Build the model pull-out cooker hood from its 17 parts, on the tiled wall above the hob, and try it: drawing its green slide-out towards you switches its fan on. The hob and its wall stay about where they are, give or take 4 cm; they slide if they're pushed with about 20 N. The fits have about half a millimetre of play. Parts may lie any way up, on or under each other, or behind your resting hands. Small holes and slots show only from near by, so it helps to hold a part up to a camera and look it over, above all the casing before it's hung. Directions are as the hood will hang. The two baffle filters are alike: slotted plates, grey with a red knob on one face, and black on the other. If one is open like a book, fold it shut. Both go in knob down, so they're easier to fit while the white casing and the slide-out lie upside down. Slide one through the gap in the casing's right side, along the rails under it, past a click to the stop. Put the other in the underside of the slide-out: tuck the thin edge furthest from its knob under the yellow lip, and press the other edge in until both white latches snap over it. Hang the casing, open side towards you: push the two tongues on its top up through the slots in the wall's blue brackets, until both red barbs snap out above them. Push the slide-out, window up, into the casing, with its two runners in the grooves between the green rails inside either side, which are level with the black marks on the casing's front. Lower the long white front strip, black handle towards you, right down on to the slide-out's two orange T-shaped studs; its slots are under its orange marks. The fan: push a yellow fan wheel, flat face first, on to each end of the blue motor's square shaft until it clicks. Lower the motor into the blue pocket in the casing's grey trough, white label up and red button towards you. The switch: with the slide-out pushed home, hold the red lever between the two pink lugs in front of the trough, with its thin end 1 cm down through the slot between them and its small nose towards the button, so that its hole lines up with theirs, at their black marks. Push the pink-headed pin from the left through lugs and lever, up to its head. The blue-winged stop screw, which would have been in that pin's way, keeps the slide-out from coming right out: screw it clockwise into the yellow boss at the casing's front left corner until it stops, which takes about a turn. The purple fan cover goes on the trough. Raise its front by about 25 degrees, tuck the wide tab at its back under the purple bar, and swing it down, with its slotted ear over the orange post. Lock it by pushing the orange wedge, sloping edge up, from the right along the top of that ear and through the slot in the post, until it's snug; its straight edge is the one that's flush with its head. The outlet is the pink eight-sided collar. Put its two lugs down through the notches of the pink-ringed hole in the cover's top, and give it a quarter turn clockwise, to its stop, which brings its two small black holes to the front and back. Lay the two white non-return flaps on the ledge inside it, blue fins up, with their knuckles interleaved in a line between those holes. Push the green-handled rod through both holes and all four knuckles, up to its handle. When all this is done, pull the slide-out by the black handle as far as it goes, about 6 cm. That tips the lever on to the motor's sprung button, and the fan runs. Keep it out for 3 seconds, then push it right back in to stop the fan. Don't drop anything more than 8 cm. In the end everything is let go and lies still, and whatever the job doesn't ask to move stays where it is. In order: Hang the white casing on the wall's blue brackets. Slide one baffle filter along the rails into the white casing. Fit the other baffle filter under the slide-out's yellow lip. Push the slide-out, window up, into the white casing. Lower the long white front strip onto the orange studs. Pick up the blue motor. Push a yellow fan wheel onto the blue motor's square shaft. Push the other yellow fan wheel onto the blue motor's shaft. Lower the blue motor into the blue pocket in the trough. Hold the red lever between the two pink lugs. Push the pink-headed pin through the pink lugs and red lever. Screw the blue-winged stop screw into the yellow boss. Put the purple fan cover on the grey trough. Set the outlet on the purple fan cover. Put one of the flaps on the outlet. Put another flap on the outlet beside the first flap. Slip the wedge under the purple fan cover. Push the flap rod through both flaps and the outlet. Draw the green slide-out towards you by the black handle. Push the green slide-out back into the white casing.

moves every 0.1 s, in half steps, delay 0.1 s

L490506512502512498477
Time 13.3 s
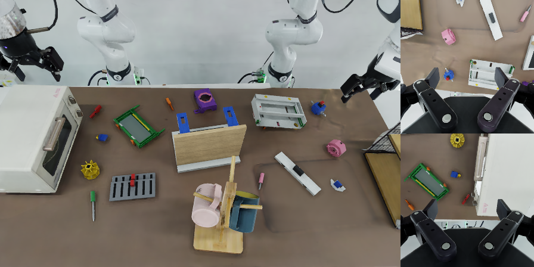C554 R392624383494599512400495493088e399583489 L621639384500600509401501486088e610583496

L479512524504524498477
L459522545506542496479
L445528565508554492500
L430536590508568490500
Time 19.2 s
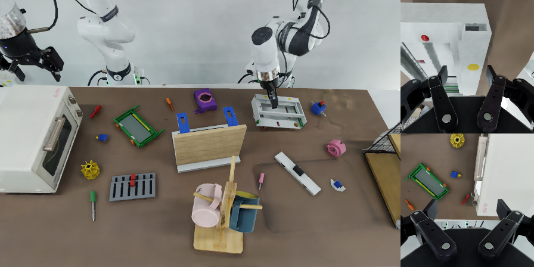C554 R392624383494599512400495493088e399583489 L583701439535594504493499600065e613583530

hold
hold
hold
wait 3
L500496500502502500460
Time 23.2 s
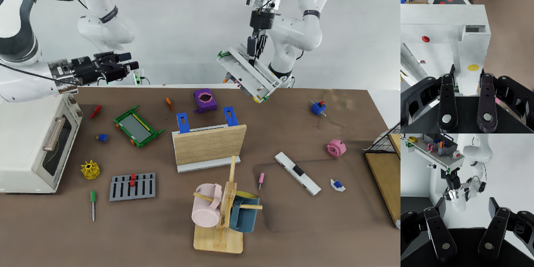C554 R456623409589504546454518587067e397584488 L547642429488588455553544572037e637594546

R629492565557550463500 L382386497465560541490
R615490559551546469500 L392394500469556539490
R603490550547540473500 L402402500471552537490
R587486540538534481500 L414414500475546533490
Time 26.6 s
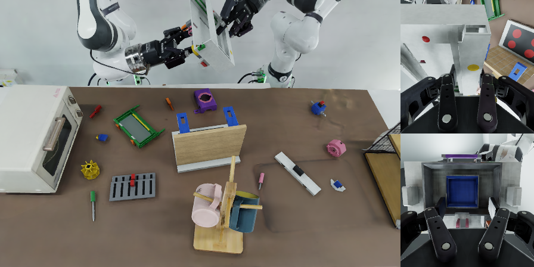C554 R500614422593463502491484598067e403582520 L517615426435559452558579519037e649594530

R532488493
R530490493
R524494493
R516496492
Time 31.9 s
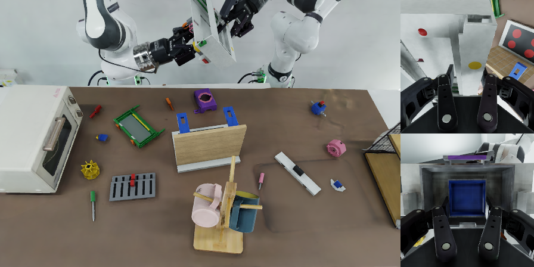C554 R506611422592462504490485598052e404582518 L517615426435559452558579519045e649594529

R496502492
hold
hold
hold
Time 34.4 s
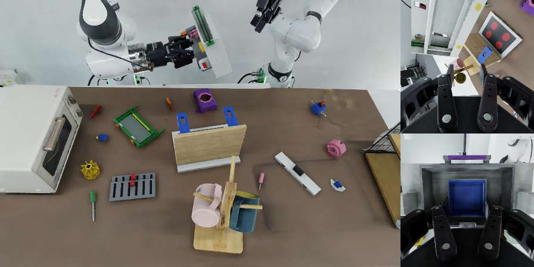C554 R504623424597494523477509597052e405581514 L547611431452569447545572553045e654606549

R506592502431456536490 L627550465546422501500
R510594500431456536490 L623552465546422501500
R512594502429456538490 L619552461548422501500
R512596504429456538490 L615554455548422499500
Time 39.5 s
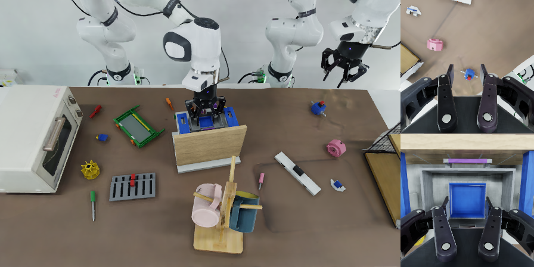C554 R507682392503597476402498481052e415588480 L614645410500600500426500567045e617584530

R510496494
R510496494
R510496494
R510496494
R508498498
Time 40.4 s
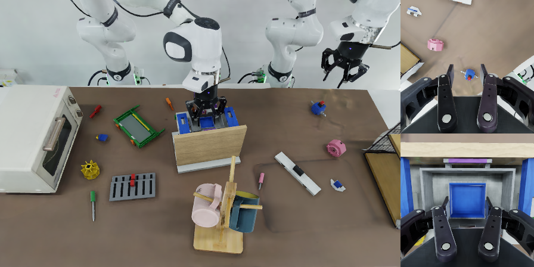C554 R508681391504597477402499481052e415588479 L614645410500600500426500567045e617584530

R502506504
R502504504
hold
hold
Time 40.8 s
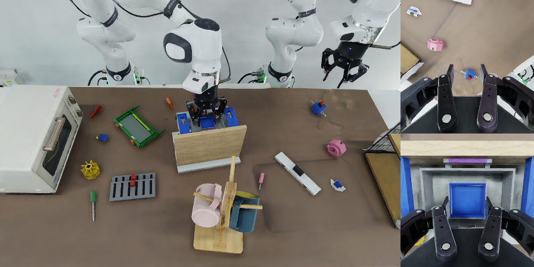C554 R509681391504598478402500481052e415588478 L614645410500600500426500567045e617584530

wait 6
R496504500
R494504498
R494502498
R496500498
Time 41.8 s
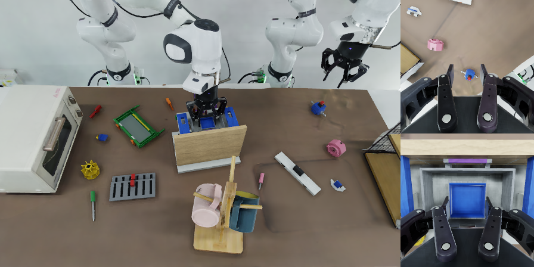C554 R509682391504598478402500481052e415588478 L614645410500600500426500567045e617584530

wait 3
R498494500
R498490500
R498484500
R498480500
R498476500
R498472500
R496470500
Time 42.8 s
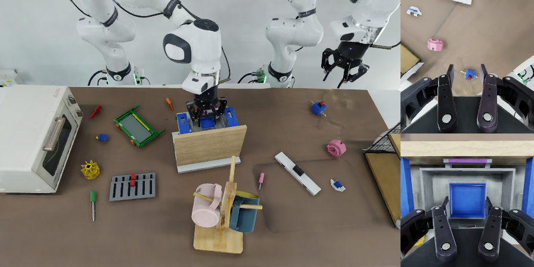C554 R509681391505597478402501481052e415588478 L614645410500600500426500567045e617584530

R496470500
R494468500
R494468500
R494470500
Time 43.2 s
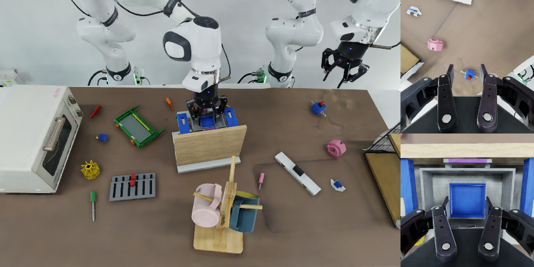C554 R509680391505597478402501482052e415588479 L614645410500600500426500567045e617584530

R496472500
R496476502
R496476502
R496476502
R496476502
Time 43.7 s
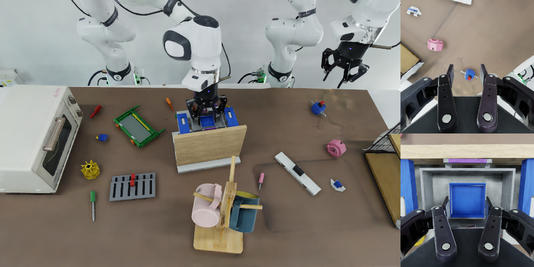C554 R509679391505597478402501481052e415588480 L614645410500600500426500567045e617584530

R496478502
R498480502
R498490502
hold
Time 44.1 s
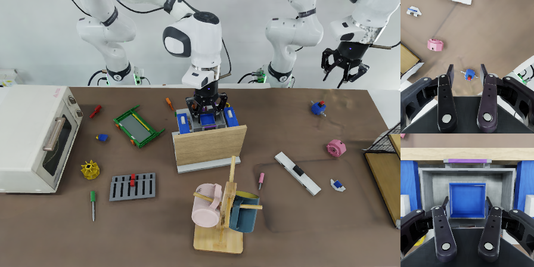C554 R508676391505597478402500481052e415588480 L614645410500600500426500567045e617584530

hold
hold
R498504502
R498506502
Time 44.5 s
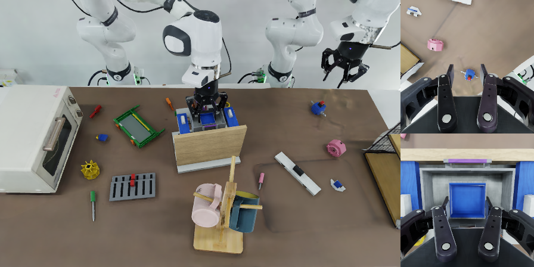C554 R508675391505597478402500481052e414587481 L614645410500600500426500567045e617584530

R498506502
R498506502
R498506500
R498506502
R498506502
R498500500
R498496500
R500490500
R500486500
R500484500
R500482500
R502480500
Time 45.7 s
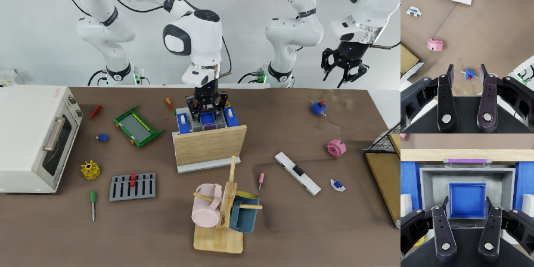C554 R508675391504597478402500481052e414587481 L614645410500600500426500567045e617584530

R502480500
R502478500
R502478500
R502478500
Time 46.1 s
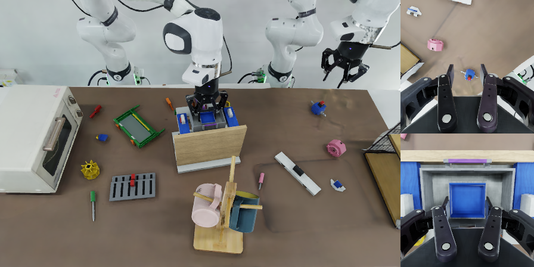C554 R508674391504597478402500481052e414587481 L614645410500600500426500567045e617584530

R502474500
R502474500
R502474500
R502476500
R502476500
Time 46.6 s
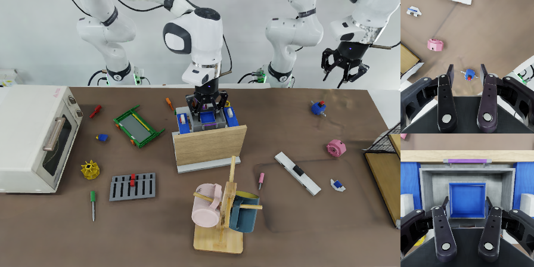C554 R508674391504598478402500481052e414587481 L614645410500600500426500567045e617584530

R502476500
R502476500
R502476500
R502476500
R502476500
R502476500
R502476500
R502476500
R502476500
R502482500
R500488500
R500492500
R500498500
R500502500
R500504500
R500508500
R500512500
R500512500
R500512500
R500512500
R500512500
R500512500
R500512500
R500512500
R500512500
R500510500
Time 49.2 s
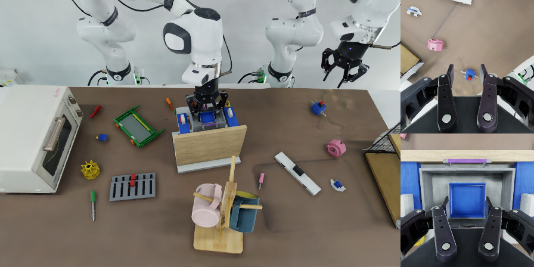C554 R508674391504598478402500481052e414587481 L614645410500600500426500567045e617584530

R500510500
R500510500
R500510500
R500510500
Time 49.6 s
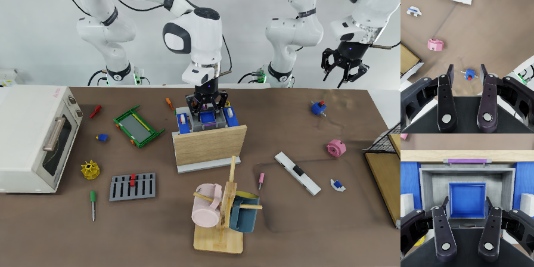C554 R508674391504597478402500481052e414587481 L614645410500600500426500567045e617584530

R500510500
R500506500
R500502500
R500502500500500500514
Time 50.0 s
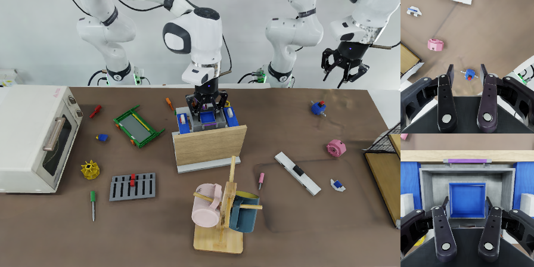C554 R508674391504597477402500481052e414587481 L614645410500600500426500567045e617584530

R500502500500500500510
R500502500500500500510
R500500500500500500505
R502492496
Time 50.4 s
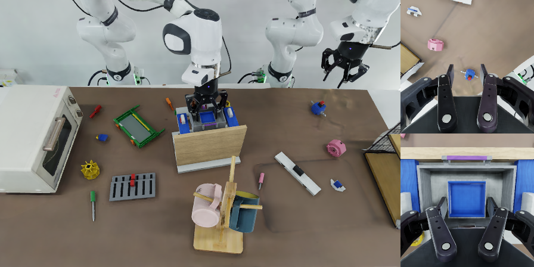C554 R508675392504597478402500481063e414587481 L614645410500600500426500567045e617584530

R502494496
R502494496
R502494496
R502494496
R502494496
R502494496
R502494496
R502494498
R502494498
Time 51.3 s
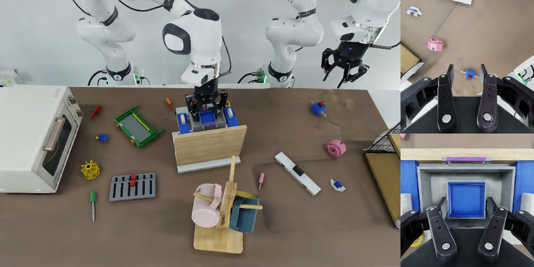C554 R508674391504597477402500481062e414587481 L614645410500600500426500567045e617584530

hold
hold
hold
hold
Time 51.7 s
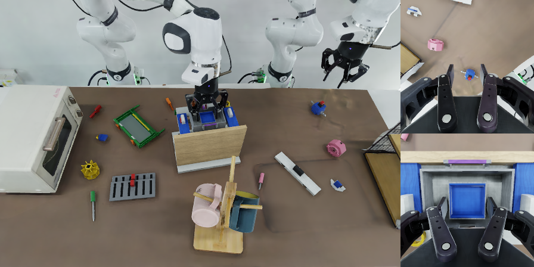C554 R508674391505597477402500481062e414587481 L614645410500600500426500567045e617584530

hold
R500492504 L498502500
R498482506
R498468508
R498456512
R494434518500502498500
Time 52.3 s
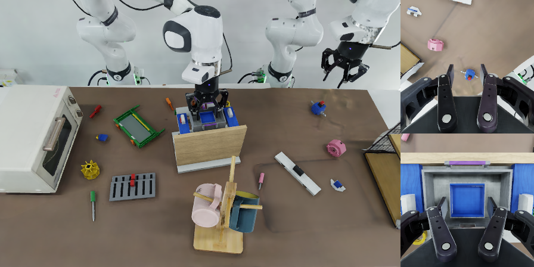C554 R508671391504597477402500482062e415587482 L614645410500600500426500567045e617584530

R489418522502504498500
R458426507506518494500
R430442490510532492500
R397476462514546490500
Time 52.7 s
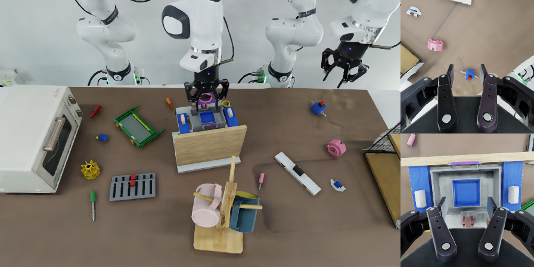C554 R506660392504598479401502489062e414586486 L614645410500600500426500567045e617584530

R377504443516558488500
R371528435518562486500
R371542435520564484500
R375550437520564484526
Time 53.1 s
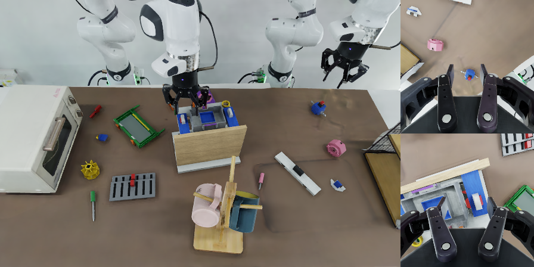C554 R489660383504599484401506515062e411585487 L614645410500600500426500567045e617584530

R379554437520564484526
R387560437520564484525
R391564435520564482511
R395568434520562482500
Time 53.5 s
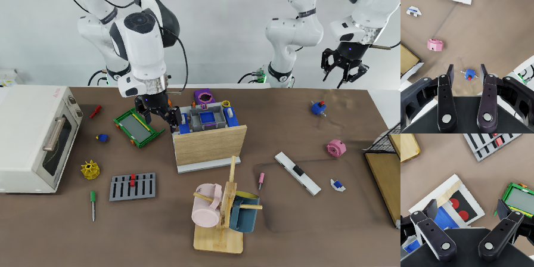C554 R469667372505599491412509547088e408586483 L614645410500600500426500567045e617584530

R398568430518562482500
R400568424518562480500
R404568420516562480500
R406572416516562480500
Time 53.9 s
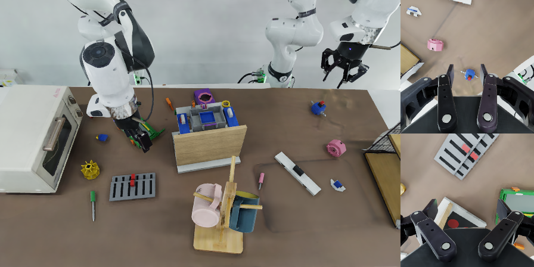C554 R450677363509600499431507572088e403588475 L614645410500600500426500567045e617584530

R410576414516562480500
R416580414514560480500
R420582414514558480500
R430582420512554482500
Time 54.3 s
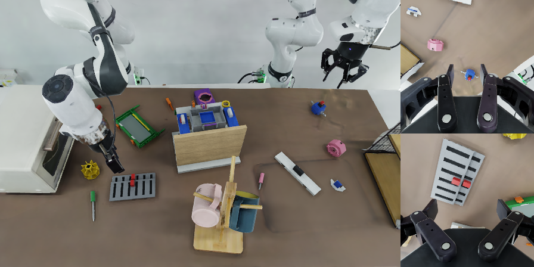C554 R432689352516599504460503592088e397595464 L613645410500600500426500567045e617584530

R440580427510550482500
R461578439508544484500
R477578449506538486500
R497570464502526488500
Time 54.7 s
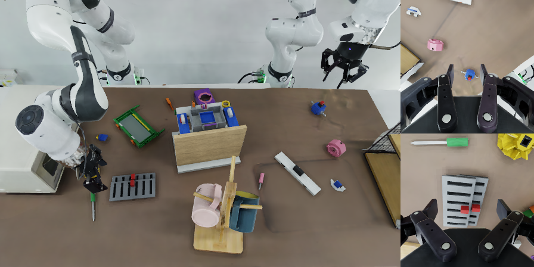C554 R422701344522597506482498598088e393601455 L613645410500600500426500567045e617584530

R511564474500516492500
R514542482498510492500
R514522486498508494500
R510508488498506494500
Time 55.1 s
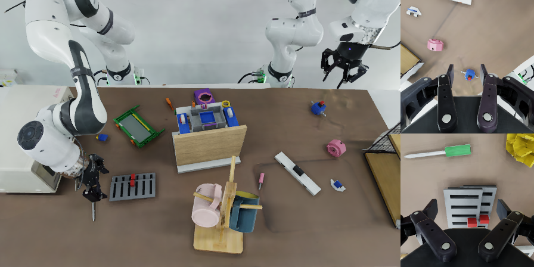C554 R422709343524597506486497599088e392605451 L613645410500600500426500567045e617584530

R510502488496506496500
R508500488496504496500
R508502488496504496500
R506502492498504496500
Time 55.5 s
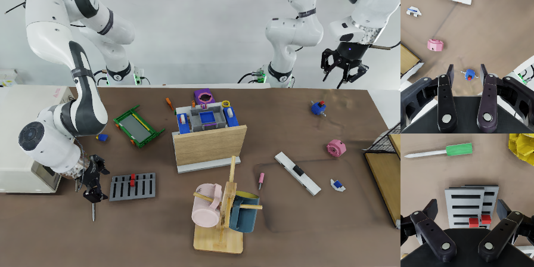C554 R423709342524597505487498599088e392605451 L613645410500600500426500567045e617584530

R504504494
R502504498
R500506498
hold
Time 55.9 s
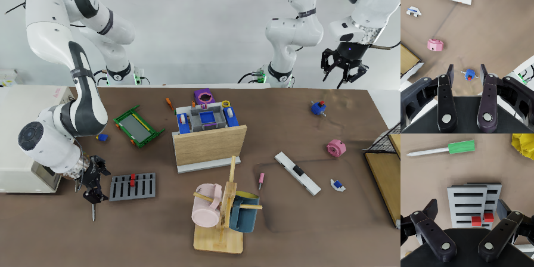C554 R424709341526597504489499599088e392605451 L613645410500600500426500567045e617584530

hold
hold
hold
hold
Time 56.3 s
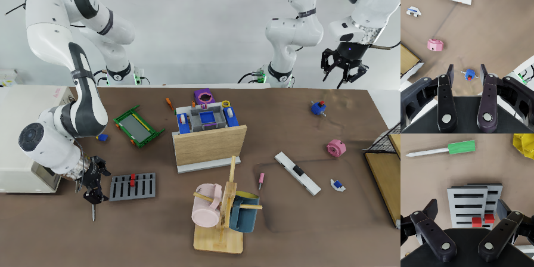C554 R424710341526597504489498599088e392606450 L613645410500600500426500567045e617584530

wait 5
R502512502
R506526502
R510538502
R512544504
R514546506
R514542506
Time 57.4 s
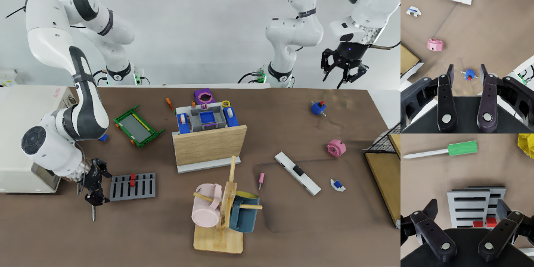C554 R424714341526596504489499599088e392607449 L613645410500600500426500567045e617584530

R514534506
R512528506
R508520506
R504512506
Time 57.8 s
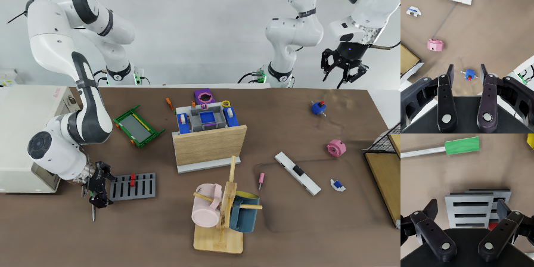C554 R426718341527596504489498599088e392609448 L613645410500600500426500567045e617584530

R502508506
R502506506
R502506506
R502506506
R500506506
R498504506
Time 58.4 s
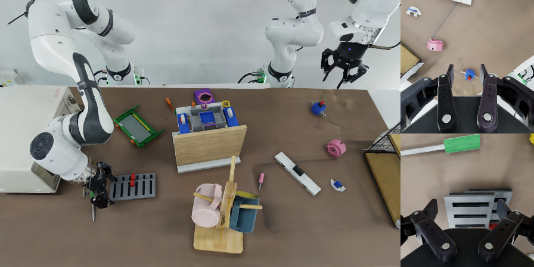C554 R427719341527596504489499599088e392609447 L613645410500600500426500567045e617584530

R496502504
R496498502
R496496502
R496496502
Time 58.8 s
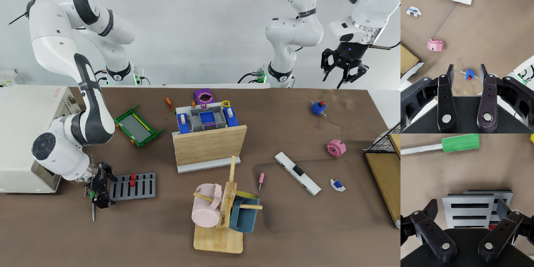C554 R427720341526596504489498599088e393609447 L613645410500600500426500567045e617584530

R496496502
R496496502
R498498502
hold
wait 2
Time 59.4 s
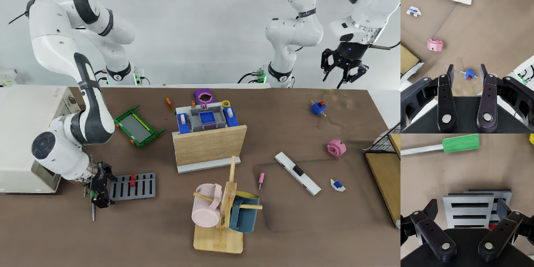C554 R427719341526596504489499599088e393609448 L613645410500600500426500567045e617584530

hold
hold
hold
hold
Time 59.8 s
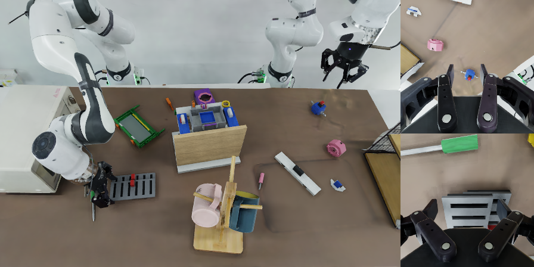C554 R426720342526597504489499599088e393609448 L613645410500600500426500567045e617584530

R500500500500500500460
R500500500500500500460
R500500500500500500460
R500500500500500500460
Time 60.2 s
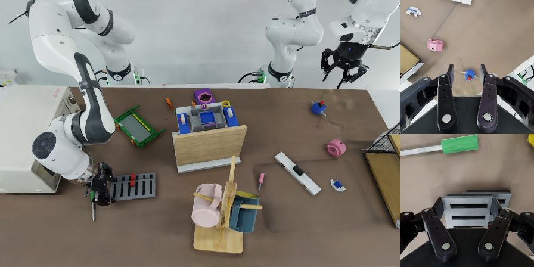C554 R426720342526597504489499599072e393609448 L613645410500600500426500567045e617584530

R500500500500500500460
R500500500500500500460
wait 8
R500488500 L488490500500488504495
R500478500 L476478501500476508495
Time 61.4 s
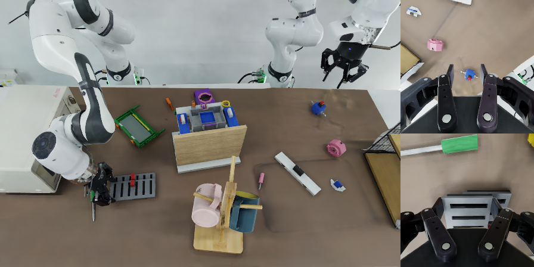C554 R426720342526597504489499599072e393608448 L613645410500600500425500567045e617584530

R500460500 L450458503500460514500
R500446500 L432440502500450520500
R504422506502500498490 L412418504501438524500
R506402508504502496490 L400406506501430526500
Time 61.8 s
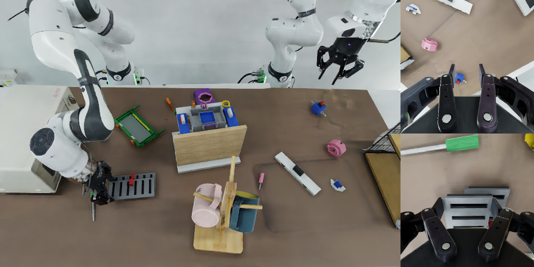C554 R426715341525597503489500599072e393607450 L606641410494600497413496550040e616584532

R528384521510508486490 L390396505503424528500
R549372533515514476490 L382394505503422530500
R575370548519520466490 L380394505503420530500
R589370558521522462490 L380394503505420530500
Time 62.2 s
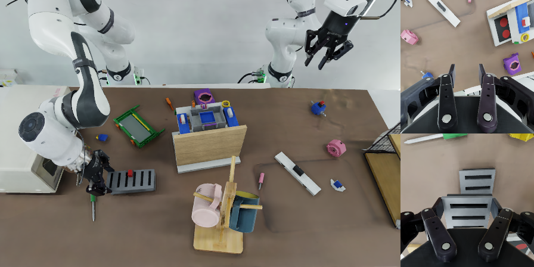C554 R429700344528596505493496600072e394601455 L588626411481598491402482512040e614584534

R595374566523524459490 L380396503505418530500
R598376572523526459490 L380396499503418530500
R598380576523526459490 L380398495503418532500
R598382580523526459490 L380398491501418532500
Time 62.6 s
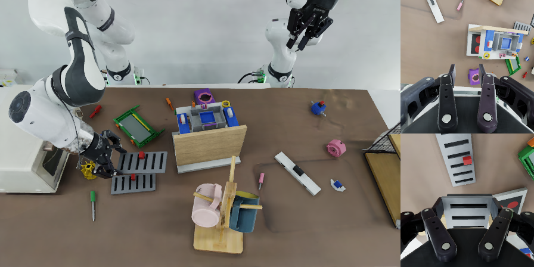C554 R442682353544589510505486599072e395596462 L569611412473594481410468469040e610585536

R598382582523526459490 L378400489501418532500
R598382582523526459490 L378400487501418532500
R598382584523526459490 L376402485501416532500
R600382584523526459490 L374404481501416534500
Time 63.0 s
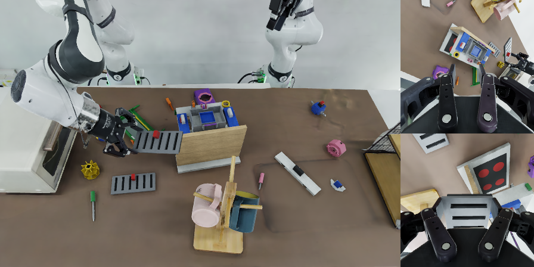C554 R457666364561578512515473595072e398590472 L550597413471590467438456435040e605585538

R600382584523528459490 L378410477501420534500
R598382582521528458490 L385414471501422532500
R598380582521528458490 L397428462501428528500
R596380582521528458490 L407436452501432524500
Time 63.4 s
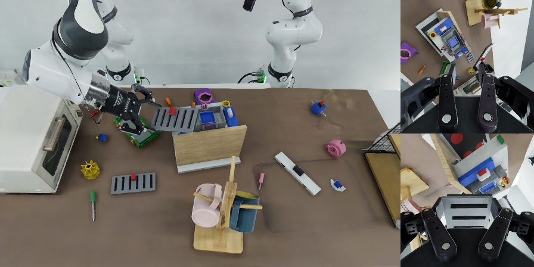C554 R474648376577563511523457587072e402585485 L528584414475584452485447416040e596586537

R596380584521528458490 L423456440501442522500
R598380582521528460490 L436470433502452520500
R600382582521528460490 L460492429504470516500
R602380582519528460490 L478508431504484512500
